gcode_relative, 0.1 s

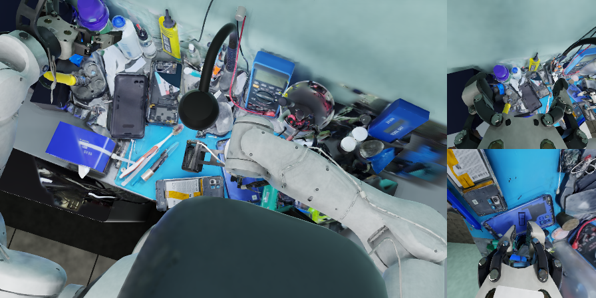R 313 27 43, -1 9 -100, 99 11 0, 21. L 460 354 317, 81 -19 -56, -24 -97 -1, 120. Camera 174 16 1004, 17 5 -98, 29 -96 0

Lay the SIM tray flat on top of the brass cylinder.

T1 G91 G1 X1.4 Y-0.7 Z-5.3 A-0.1 B-0.1 C0.0 S20.9
